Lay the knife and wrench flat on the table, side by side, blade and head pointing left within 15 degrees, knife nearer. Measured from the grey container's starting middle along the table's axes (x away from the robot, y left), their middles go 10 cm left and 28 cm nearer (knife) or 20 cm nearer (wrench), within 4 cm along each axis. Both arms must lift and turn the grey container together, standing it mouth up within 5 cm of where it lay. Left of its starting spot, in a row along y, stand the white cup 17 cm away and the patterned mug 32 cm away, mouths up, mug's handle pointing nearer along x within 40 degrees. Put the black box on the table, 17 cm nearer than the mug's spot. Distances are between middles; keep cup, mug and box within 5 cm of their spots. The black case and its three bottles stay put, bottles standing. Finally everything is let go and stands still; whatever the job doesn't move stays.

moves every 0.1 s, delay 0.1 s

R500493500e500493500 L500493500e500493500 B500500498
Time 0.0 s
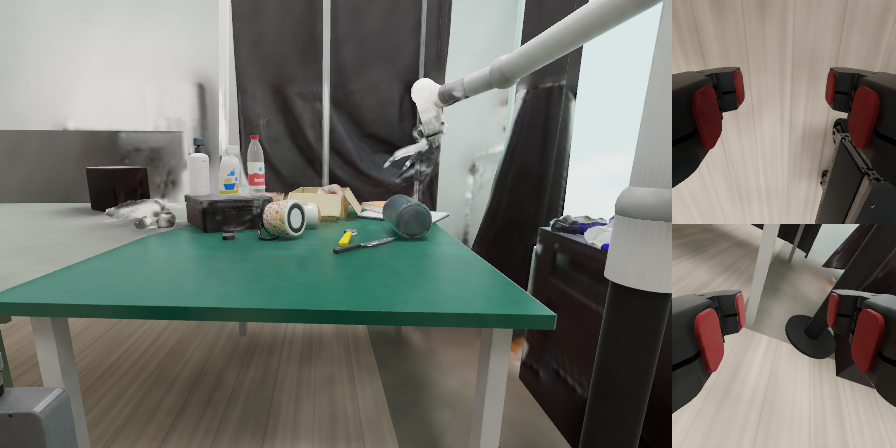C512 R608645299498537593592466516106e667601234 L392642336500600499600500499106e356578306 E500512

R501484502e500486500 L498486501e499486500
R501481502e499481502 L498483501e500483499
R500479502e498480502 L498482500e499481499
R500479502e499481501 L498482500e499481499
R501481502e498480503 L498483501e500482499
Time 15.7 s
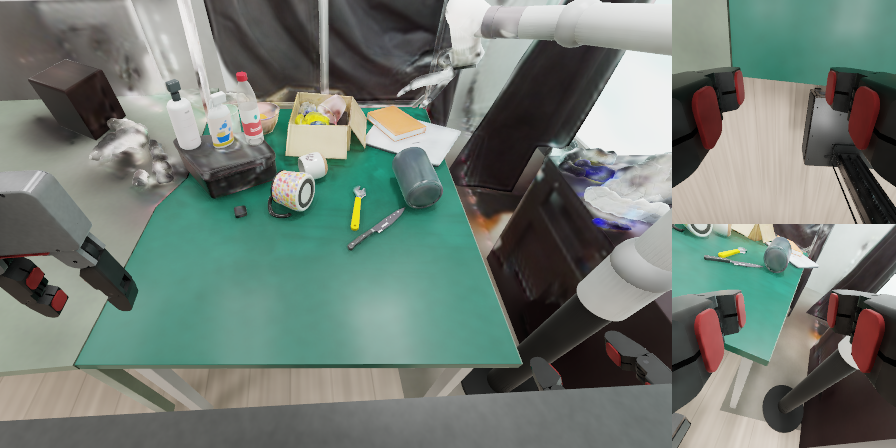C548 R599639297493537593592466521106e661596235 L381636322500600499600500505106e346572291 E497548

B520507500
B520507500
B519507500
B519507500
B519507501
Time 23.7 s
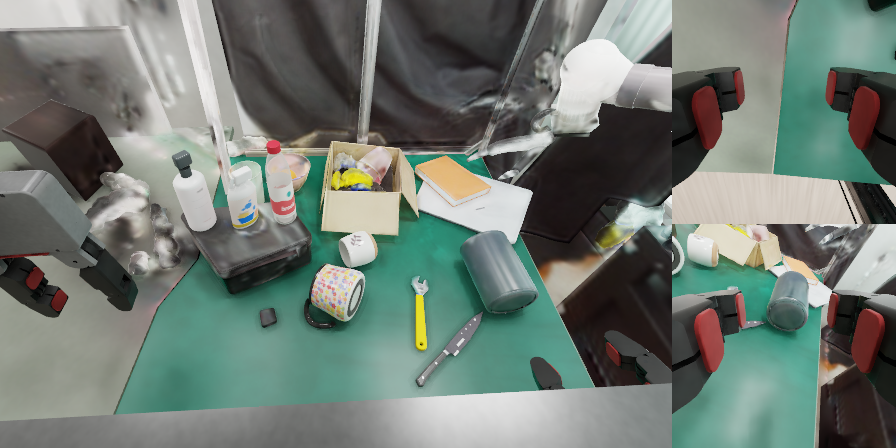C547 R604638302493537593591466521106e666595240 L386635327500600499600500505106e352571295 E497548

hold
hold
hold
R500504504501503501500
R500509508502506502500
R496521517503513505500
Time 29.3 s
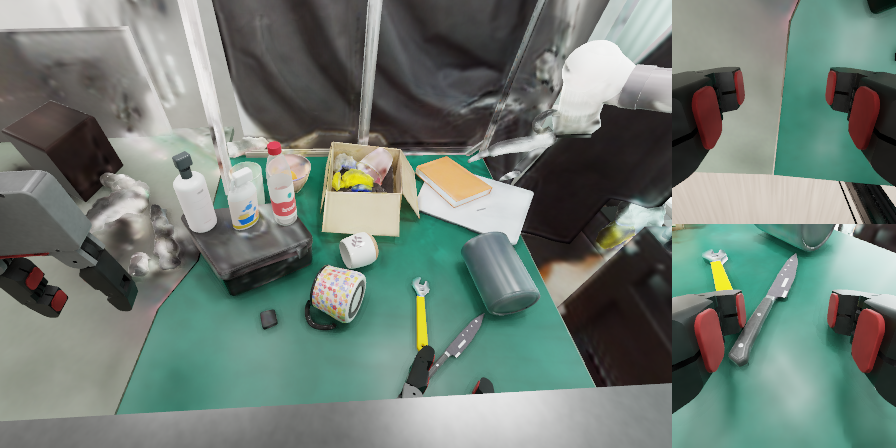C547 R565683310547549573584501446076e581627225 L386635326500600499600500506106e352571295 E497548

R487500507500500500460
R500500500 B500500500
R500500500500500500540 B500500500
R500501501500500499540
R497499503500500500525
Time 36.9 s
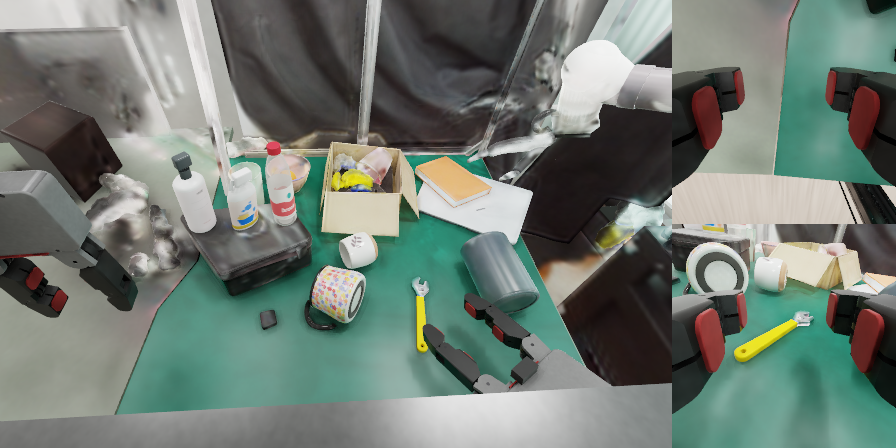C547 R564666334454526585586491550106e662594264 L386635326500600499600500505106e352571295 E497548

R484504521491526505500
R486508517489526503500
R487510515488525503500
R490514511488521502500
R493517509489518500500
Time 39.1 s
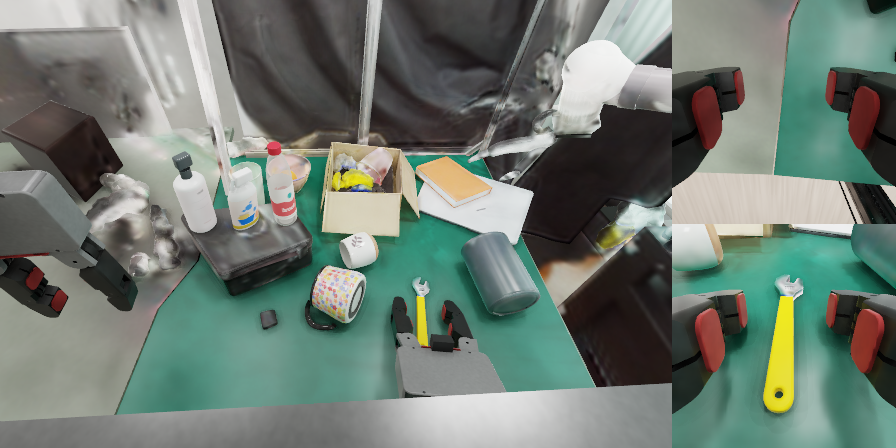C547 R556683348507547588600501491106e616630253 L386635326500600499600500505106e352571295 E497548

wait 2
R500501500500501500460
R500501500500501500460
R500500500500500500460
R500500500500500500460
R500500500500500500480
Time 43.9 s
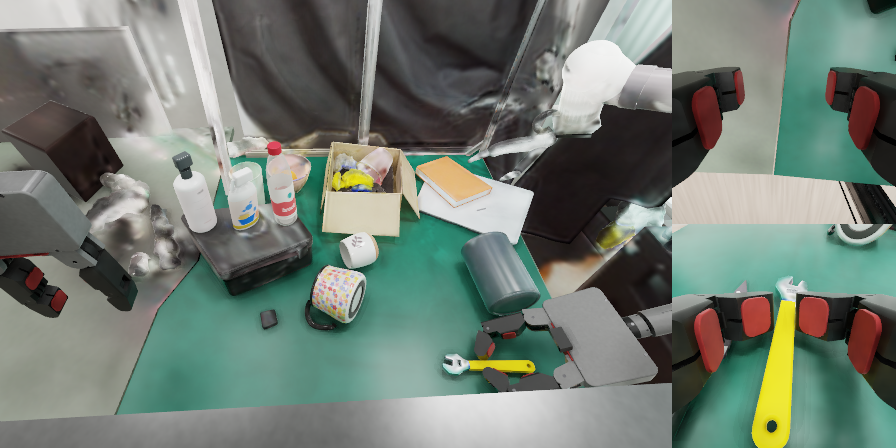C547 R580683314413548493492501600012e654570297 L386635326500600499600500506106e352571295 E497548

R500498500500500500540
R500496501500500500540
R500495501500500500540
R500495500500500500528
R501494500500500500513
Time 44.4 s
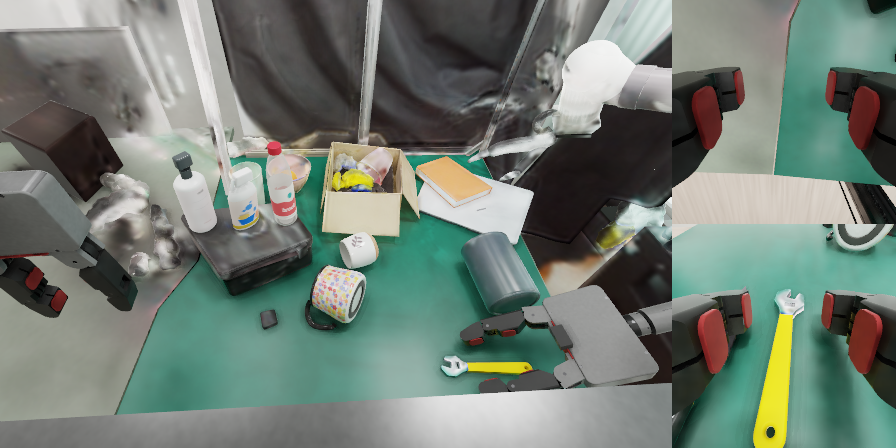C547 R579680314412547493492501600099e655568297 L386635326500600499600500506106e352571295 E497548

R501494500
R500486500501498499500
R498479501502496497500
R491471503506490494500
R485467503509485492500
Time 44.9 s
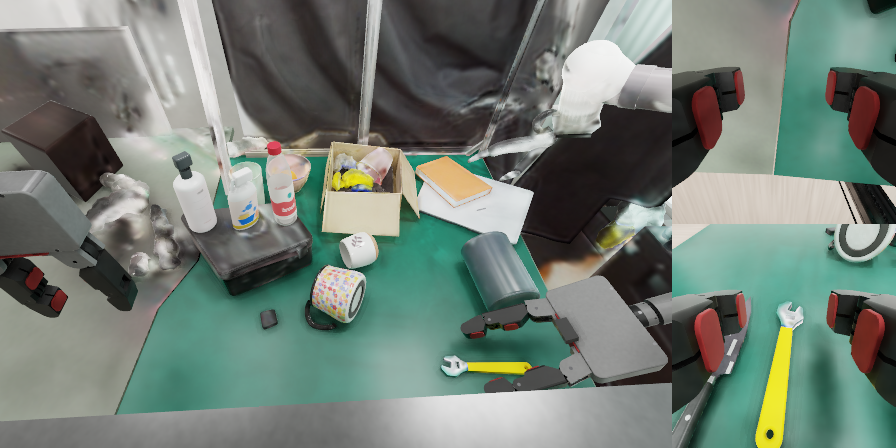C547 R578673313414550489487499599106e654557298 L386635326500600499600500506106e352571295 E497548

R482467506512481490500
R479469506513479489500
R477471506514478488500
R476472506514477487500
R477474506514477487500
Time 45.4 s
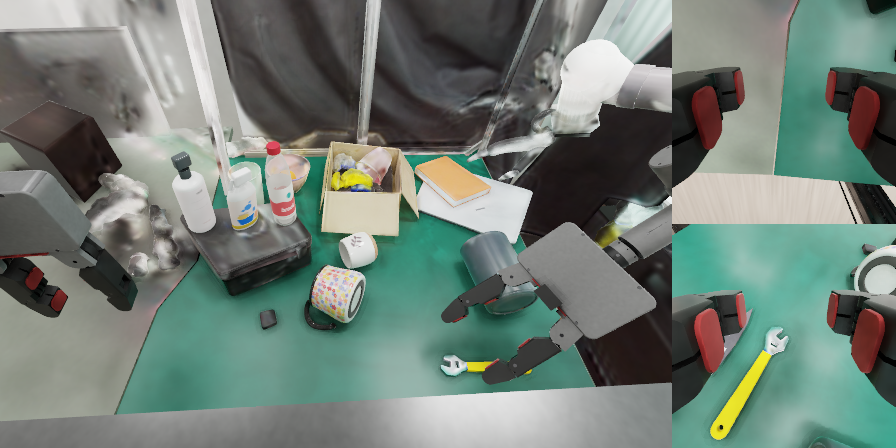C547 R567657316432569474452484586106e640526303 L386635326500600499600500506106e352571295 E497548

R477475506514477487500
R479479505512479488500
R481482505511481490500
R488489503508486493500
R494494502505492495500
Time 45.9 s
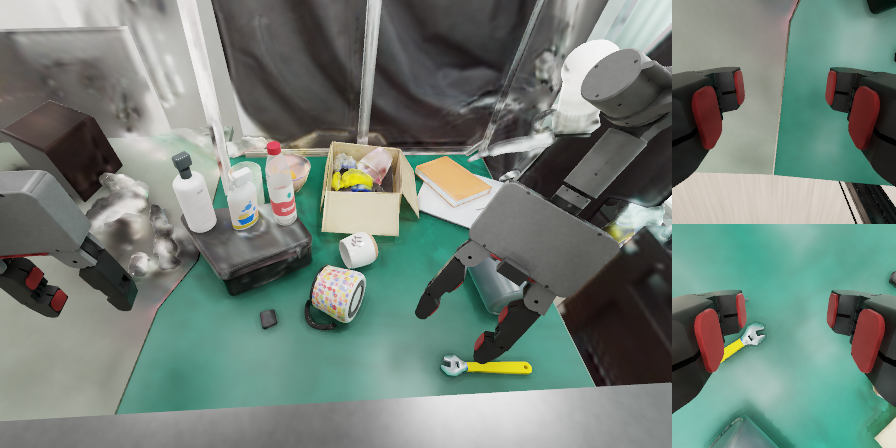C547 R556646318458586471421481558106e613504301 L386635326500600499600500506106e352571295 E497548

R499498501502496497500
hold
hold
hold
B497496495
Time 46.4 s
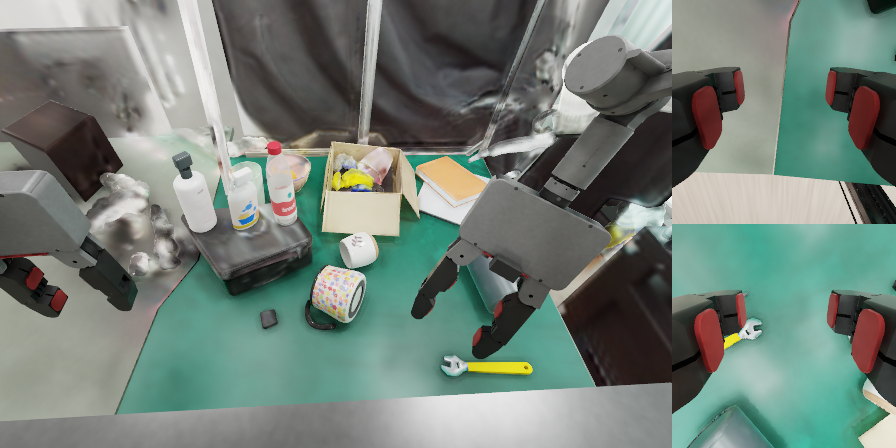C547 R555645318463588471417482553106e608501299 L386635326500600499600500506106e352571295 E497548

B495491491
B492487487
B490484484
B489483482
B489483482
B489483481
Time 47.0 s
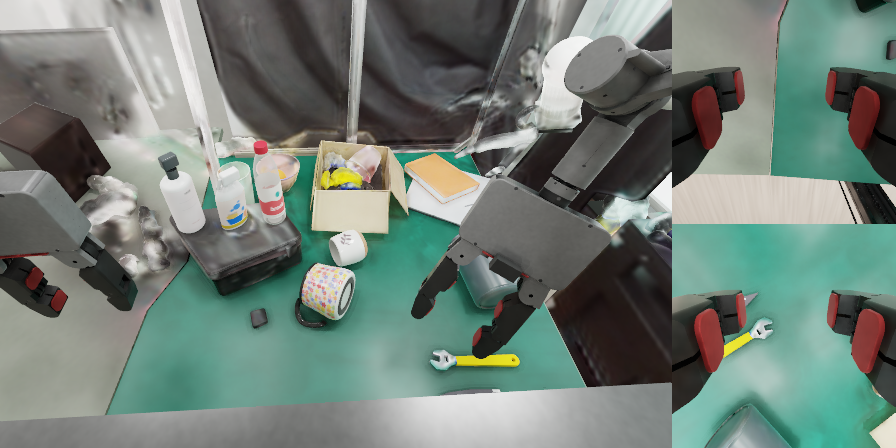C547 R554647311463588472417482554106e606503292 L384637320500600499600500505106e350573288 E497548

B489483481
B490482481
B490482481
B490482482
B489482482
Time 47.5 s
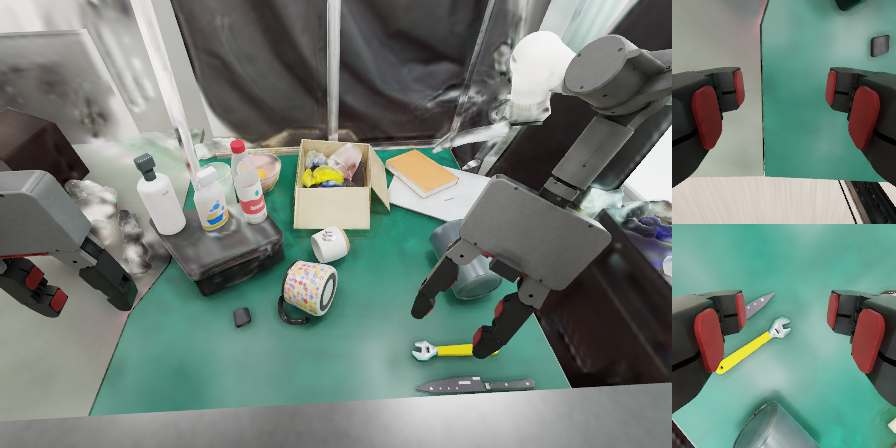C548 R555647317463588472417482554106e608504298 L386637326500600499600500505106e351574295 E497548

B489483482
B489483481
B489483481
B489483481
B489482481
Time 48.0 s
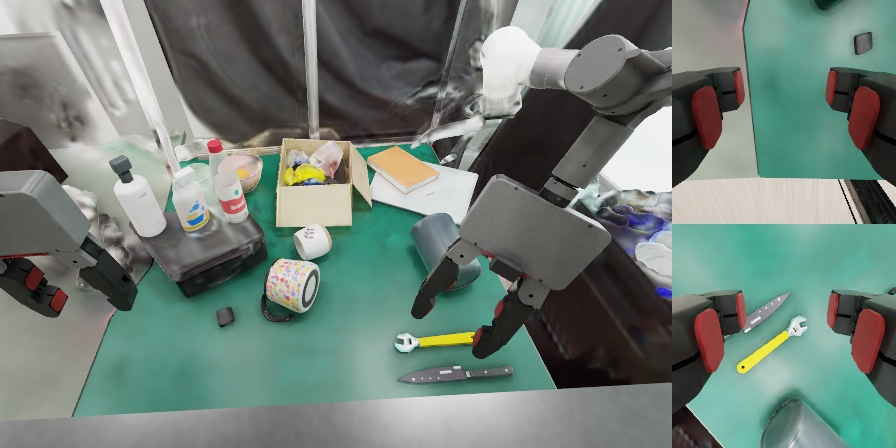C548 R556648317463588471417482553106e608505298 L386638324500600499600500506106e352575293 E497548

B489482482
B489482481
B489482481
B489483481
B489483481
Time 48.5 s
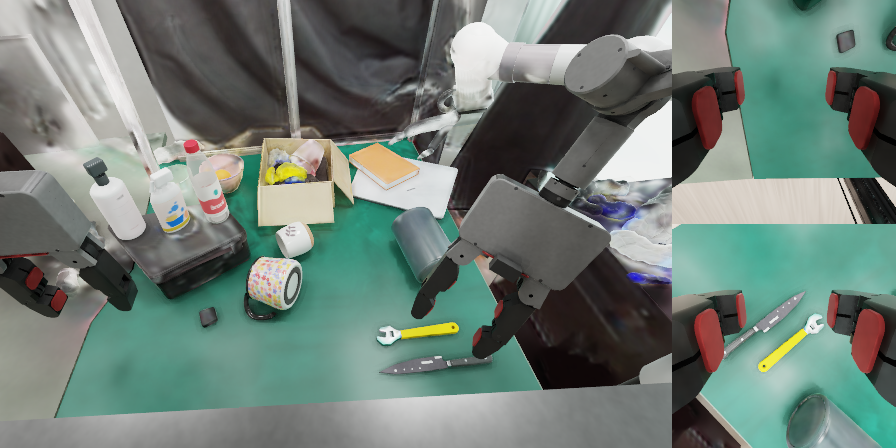C547 R554646315463588472418482554106e607503296 L385636324500600499600500505106e350573293 E497548

B490483482
B490483482
B490482482
B489482482
B489482481
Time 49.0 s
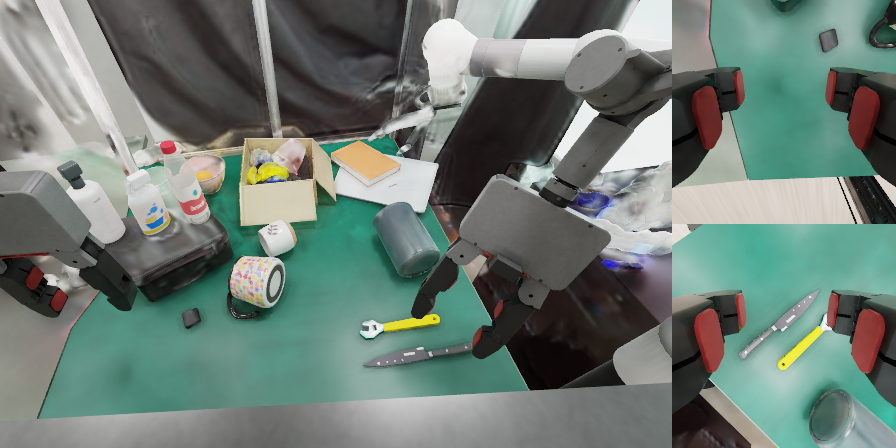C549 R552648311463588472418482554106e604505291 L382638321500600499600500504106e348575290 E497548

B489482481
B489483481
B489483481
B489483481
B489482482
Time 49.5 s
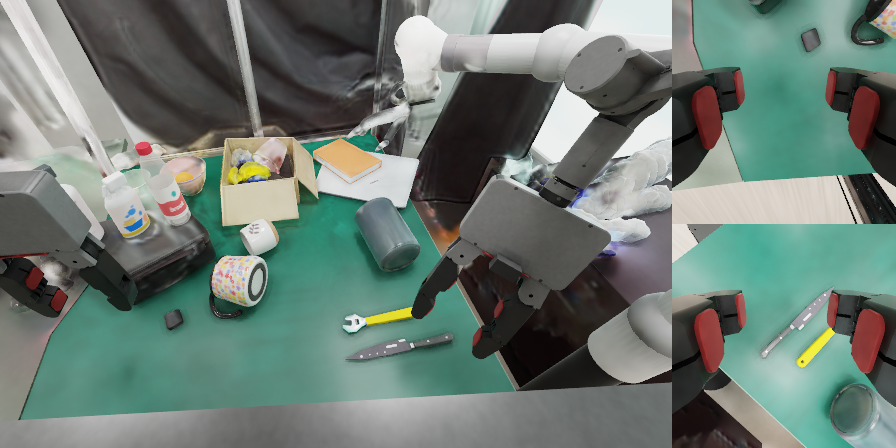C548 R556648315463588471417482553106e608505296 L387639323500600499600500505106e352575292 E497548

B490482482
B490482482
B490482482
B489483481
B489483481
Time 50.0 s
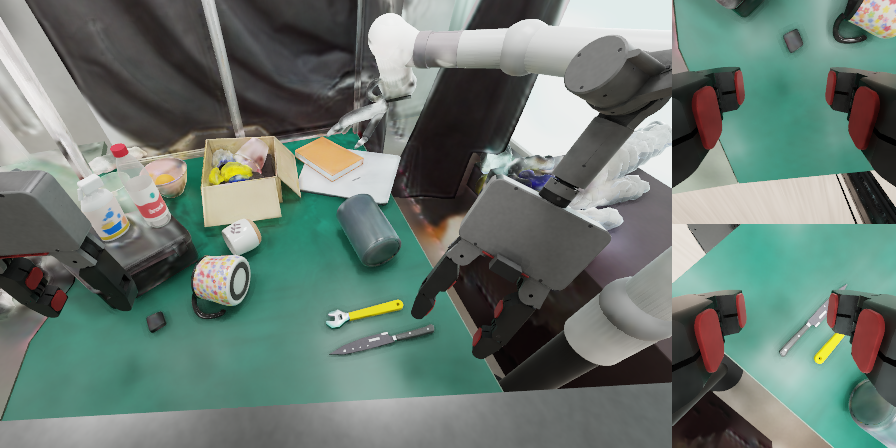C548 R557647318463588471417482553106e609504299 L387637326500600499600500505106e353574294 E497548

B489483481
B489482481
B492486486
B495491491
B497495495
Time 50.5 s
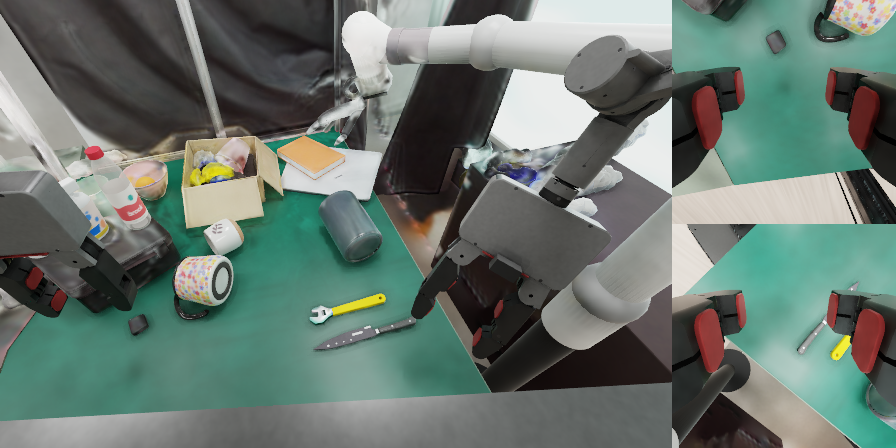C548 R558644315463588472418482554106e610500296 L388634324500600499600500505106e353570293 E497548

hold
hold
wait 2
R501501507505498501460 L503500505501501499500
R503503514509495502460 L507501510502503497500
R506504527515490502460 L513504521505506494500e487494491
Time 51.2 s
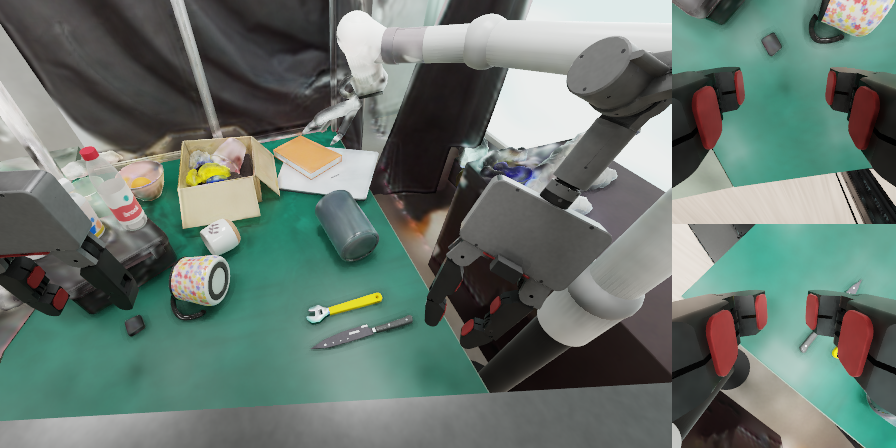C548 R558644317463589474416480551063e610499295 L389634325501600500600499503106e353570292 E497548

R508506535520486502460 L519506529507508491500e484495488
R507507542524485502481 L522506532507508491500
R507507545525485501473 L524506533507508491500
R506505547526485500500 L525506533508508491500
R505505547526485500500 L526507533508508492500
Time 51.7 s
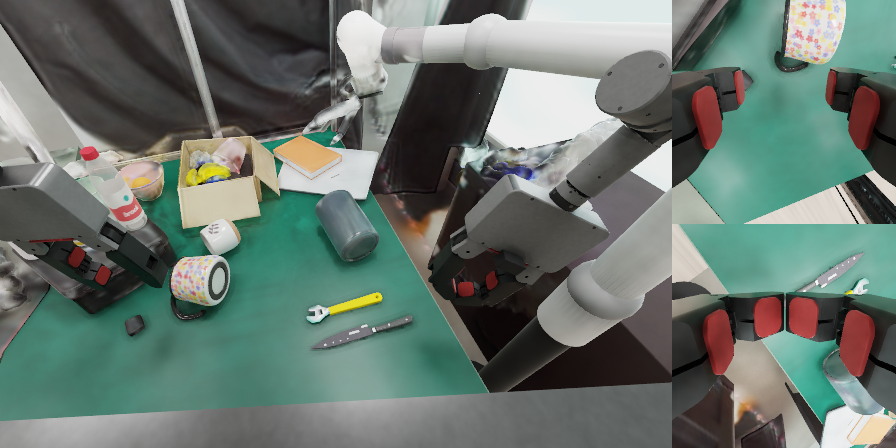C548 R562648337464593501408464517001e614495290 L400636341517598510598484488106e349572289 E497548

R504505545526485498500 L527507532508509492500
R503505544525486497500 L528507531508509492500
R501503542524487497500 L528507530508509493500
R500503540523488496500 L529507530508509494500
R500503536521488495500 L530507529508509494500
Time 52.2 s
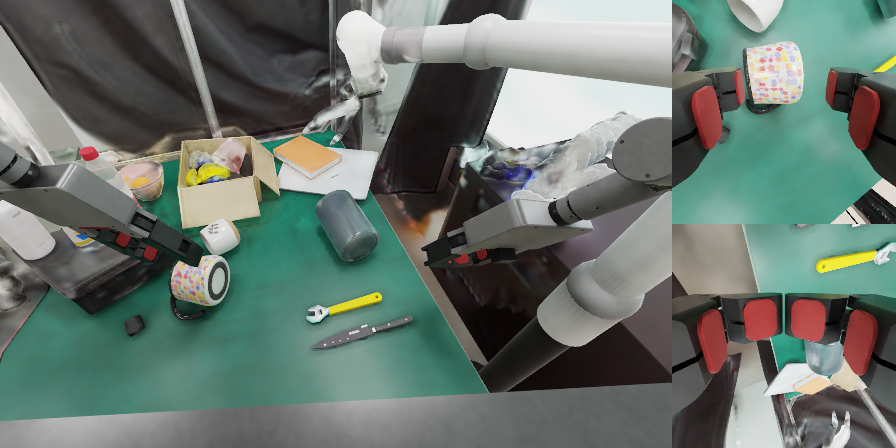C548 R563650360464587534407470476000e616495289 L414640357533592520592474469106e351580288 E497548

R499502535520489496500 L530506528508509494500
R498503534520489495500 L531507528509509495500
R497503534520489494500 L532507527509509495500
R495502534521488493500 L533507525508509496500
R494502535521488492500 L533507525508509497500
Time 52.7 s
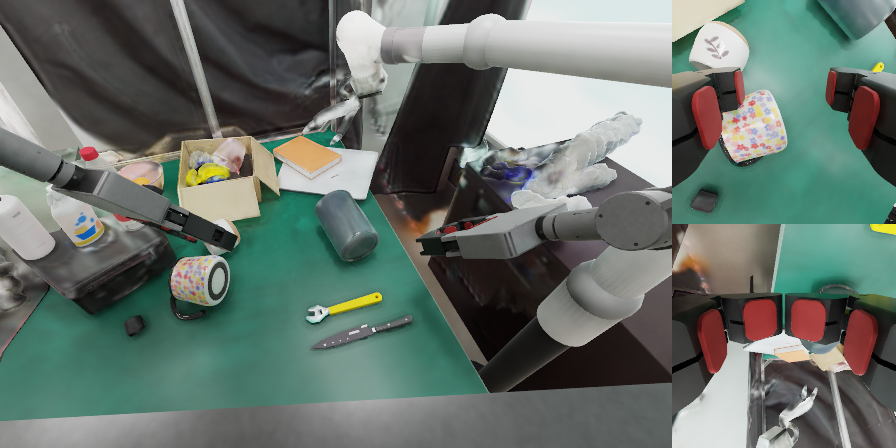C548 R563651379462573557414494450000e613504299 L431643371546585527582472450106e357586288 E497548

R492502537522487491500 L534507524509510497500
R490501540524485489500 L535508522509510497500
R488502538523484488500 L536508521508510498500
R487501536522484488500 L537507521508510498500
R485500534521484487500 L538507519508511499500
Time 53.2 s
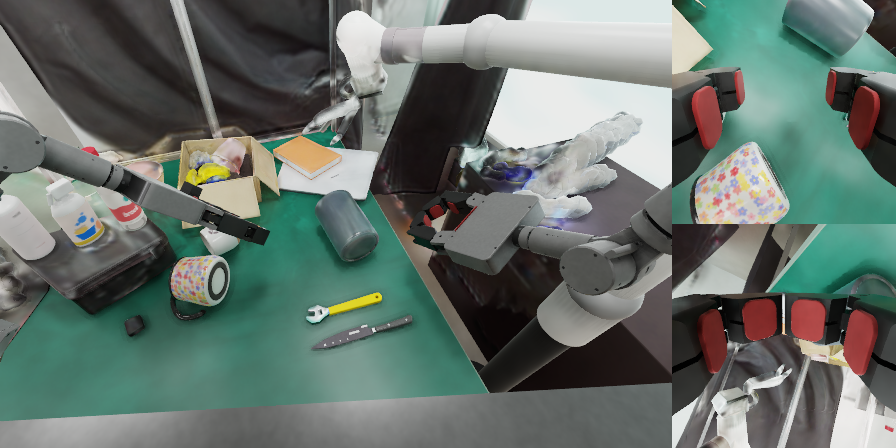C548 R558652399457554573433534435000e609523311 L449648383555578530570477432106e365591292 E497548

R483500533520483486500 L538507518508511500500
R480499531519482486500 L539507516507511500500
R479500529518481485500 L539507514507511501500
R476500525517480484500 L540508512507512502500
R474500523515479484500 L541509511507512502500
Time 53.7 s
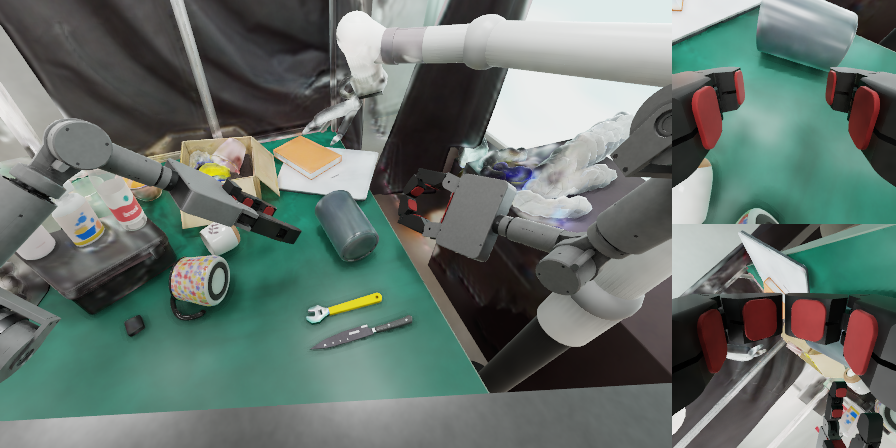C548 R549651417445540573468571438000e606540317 L469653391561574529554488417106e377590298 E497548

R474501517512481486500 L536508508505510502500
R476502512510482487500 L530507506504509502500
R480505506506487491500 L520505504503505501500
R484507501503492494500 L512504503501502500500
R491504499502496497500 L505503501
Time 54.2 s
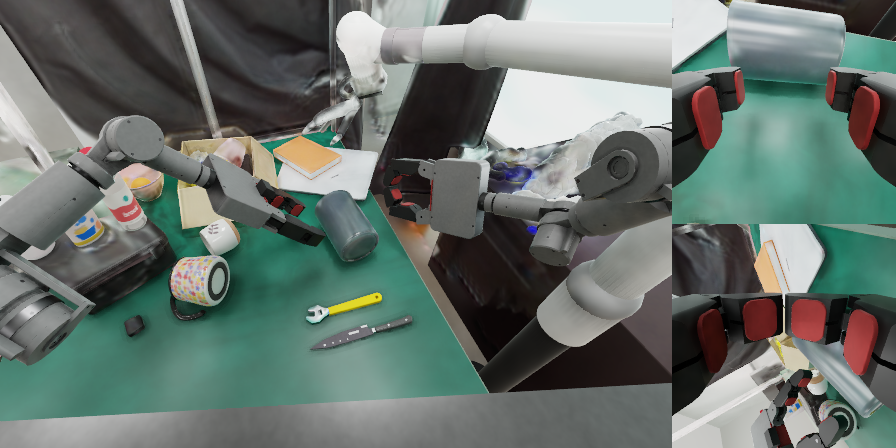C548 R537651424433541563503585448000e604548318 L484656395563573526542496409106e389586303 E497548

R498501500
hold
hold
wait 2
R499504500 L500503500
R499508500 L500506500
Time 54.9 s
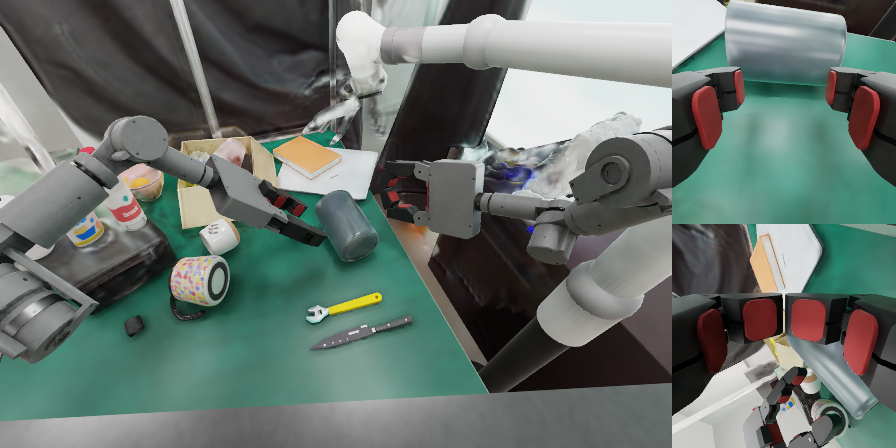C548 R535652424433541561506586449000e603550319 L485657395563574525541496409106e390586303 E497548

R498516498 L500513501
R496522498 L500518502
R492524497 L501519502
R490523497499501500500 L501518503
R488521496 L502516503501501501500
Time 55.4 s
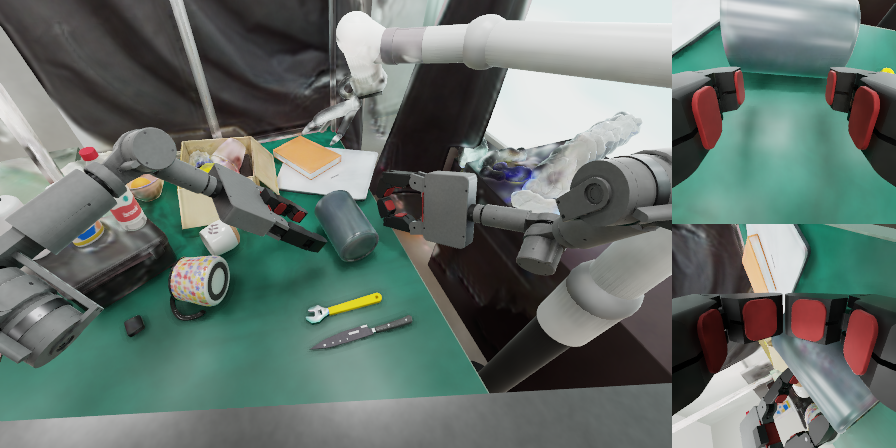C548 R533661423433541561506586449000e603558318 L485665396563574525541496409106e392587303 E497548

R488519496 L504514503
R487516495 L506512504
R488513495 L506511505
R491507495 L507505504
R493503496 L507501503
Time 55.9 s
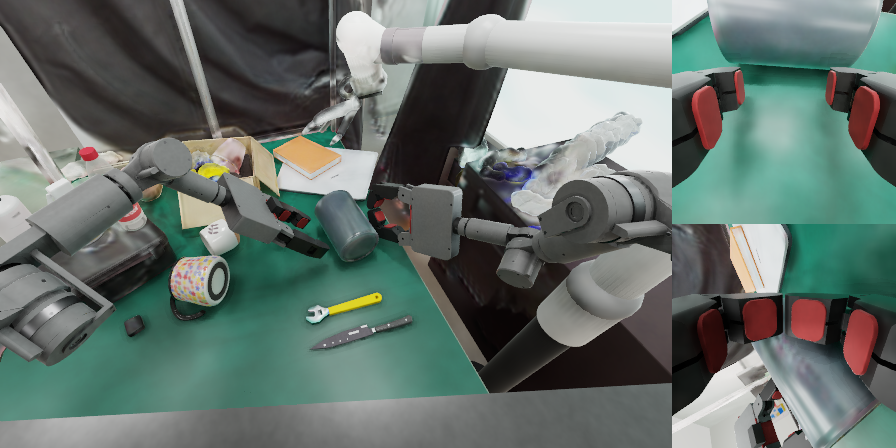C548 R527670421433542561505585448000e600564318 L487672397562575525541497409106e397586304 E497548

R495500498 L507499502
R496498499e504496500 L506498501
R497499498e505497500 L505498501
R497500498 L504500501
R497500499 L504500501
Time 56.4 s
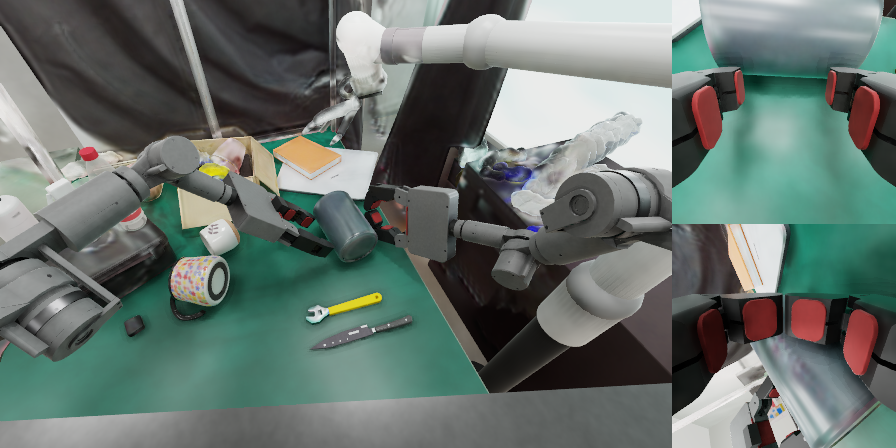C548 R525670420433542562506586448000e600564318 L490672398562574525540497409106e399584304 E497548

R498500499 L503500501
R498501499
R498500499
R498500499
R498500499
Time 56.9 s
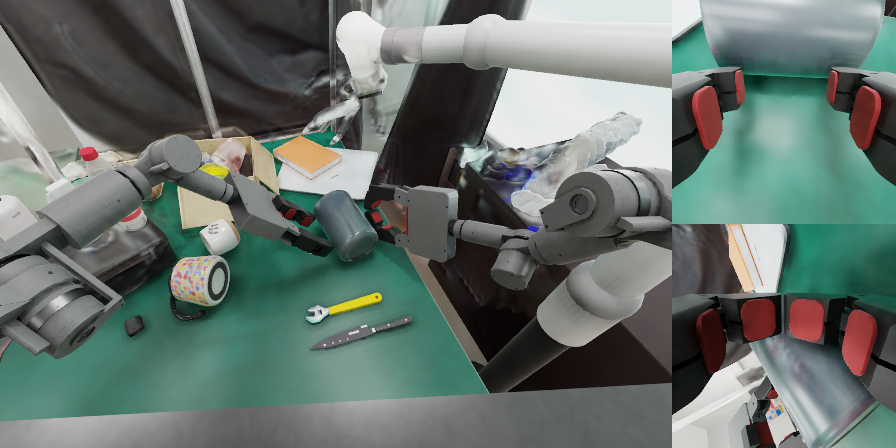C548 R525670421434542562506586449000e600563318 L490672398562575525540497409106e400583305 E497548

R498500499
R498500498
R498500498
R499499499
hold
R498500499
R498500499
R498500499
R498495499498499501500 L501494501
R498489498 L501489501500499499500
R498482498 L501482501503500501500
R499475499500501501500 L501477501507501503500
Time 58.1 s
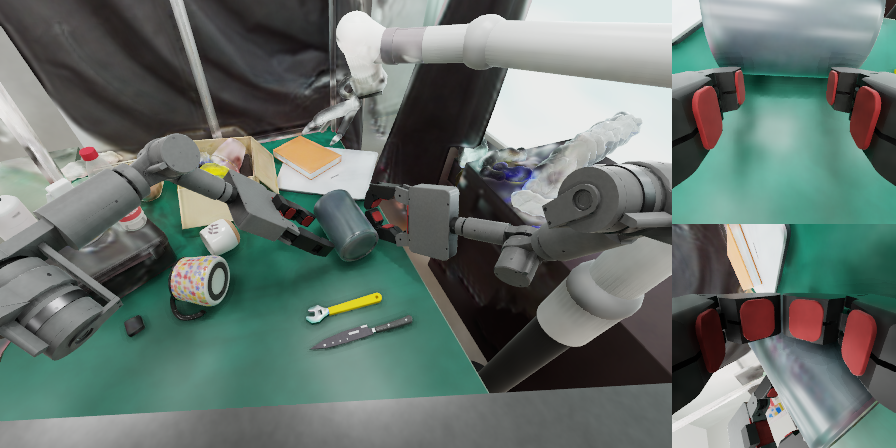C548 R525668420433543561507585448000e600561318 L490670398561575525540498408106e399585304 E497548

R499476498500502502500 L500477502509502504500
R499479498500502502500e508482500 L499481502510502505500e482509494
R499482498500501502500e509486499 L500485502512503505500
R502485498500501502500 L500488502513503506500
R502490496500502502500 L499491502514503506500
